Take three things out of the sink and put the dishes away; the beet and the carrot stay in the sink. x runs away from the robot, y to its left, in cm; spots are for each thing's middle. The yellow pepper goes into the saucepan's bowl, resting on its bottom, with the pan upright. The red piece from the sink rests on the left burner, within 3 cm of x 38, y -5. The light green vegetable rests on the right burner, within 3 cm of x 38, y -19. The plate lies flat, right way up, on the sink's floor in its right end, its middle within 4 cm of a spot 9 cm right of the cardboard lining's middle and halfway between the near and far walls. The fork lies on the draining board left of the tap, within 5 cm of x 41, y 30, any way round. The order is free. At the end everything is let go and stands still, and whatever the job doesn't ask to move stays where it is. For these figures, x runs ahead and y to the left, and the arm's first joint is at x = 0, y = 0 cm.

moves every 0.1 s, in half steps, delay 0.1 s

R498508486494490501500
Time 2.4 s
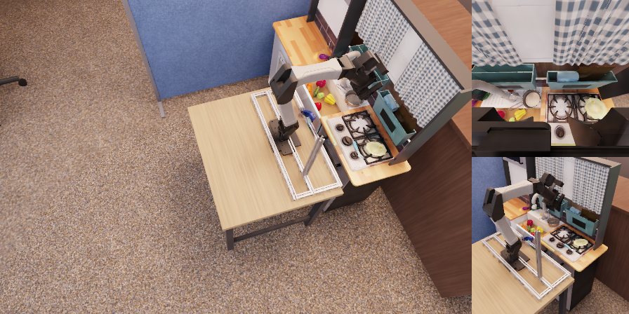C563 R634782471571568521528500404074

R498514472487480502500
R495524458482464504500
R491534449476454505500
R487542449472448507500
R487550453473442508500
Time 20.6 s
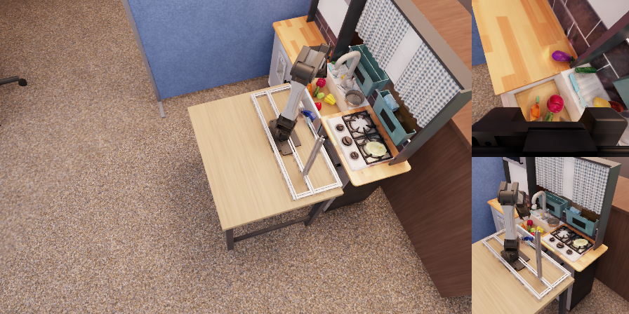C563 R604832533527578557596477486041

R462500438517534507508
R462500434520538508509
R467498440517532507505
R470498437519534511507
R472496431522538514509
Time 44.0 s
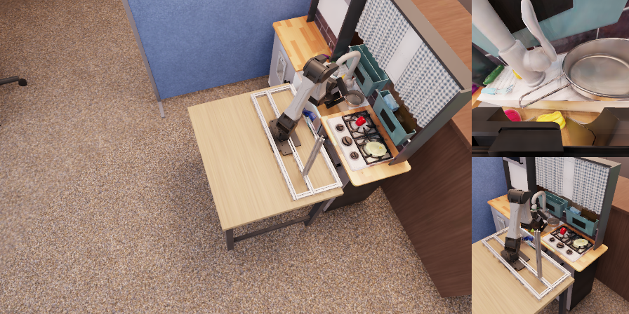C563 R624849516570552549538532413062

R497502499498500501487
R497502499500500500487
R499502498498500501487
R497504499498500501487
R499502498498500501493
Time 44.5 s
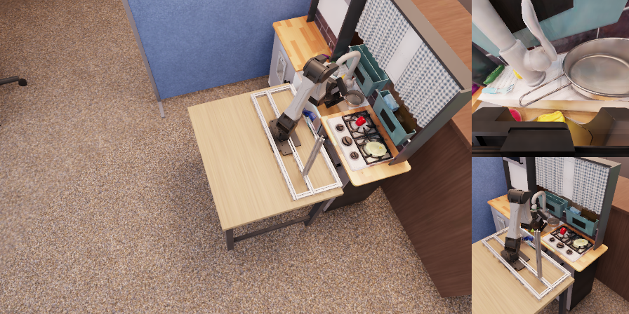C563 R624849516570552549538532413055

R499502498498500501493
R499502498500500500493
hold
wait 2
R492488488
R484476476501500502490
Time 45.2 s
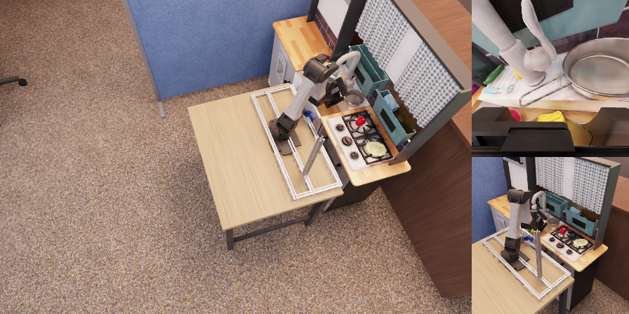C563 R624849516570552549538532413055

R482458458501500506490
R490442447503502507490
R505414445506500504490
R515390448506496499490
R530362461504492489490
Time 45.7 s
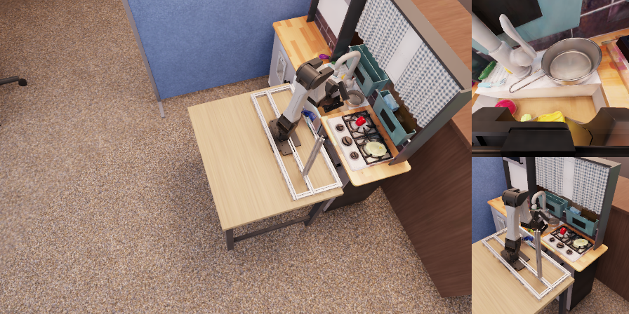C563 R619844503565562544531531410055

R543344475501490479490
R574336498499486470490
R573366514503488470490
R577376512499490470490
R577410512491492477490
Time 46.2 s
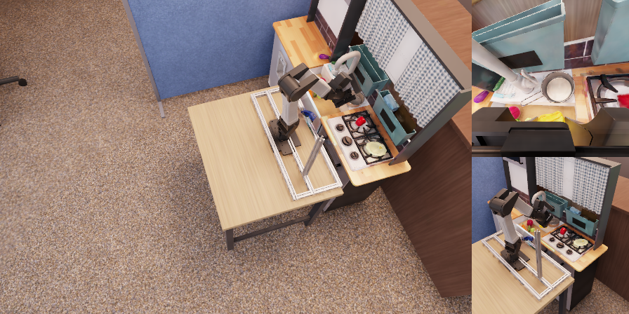C563 R626824496566562543535525410055

R597416518488492475490
R587432520491494476490
R575474517486496485490
R567500519486500489490
R567504519486502489490
